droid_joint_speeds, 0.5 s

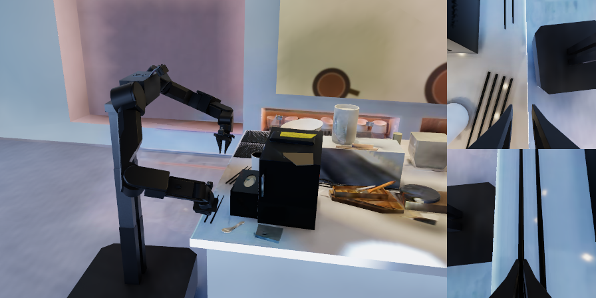R joints -17 41 33 -77 -12 64 19, 341 -230 17, 6 57 -82, 99 -10 1, 4. L joints 48 -47 -65 95 55 -53 -56, 359 158 166, -5 -43 -90, -99 11 1, 22. Camera 579 -1764 887, -10 93 -34, 99 11 0

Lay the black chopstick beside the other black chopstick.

[0.00, 0.00, 0.00, 0.00, -0.02, 0.00, 0.03, 0.81, 0.00, 0.00, 0.00, -0.01, 0.00, -0.01, 0.00, 0.77]
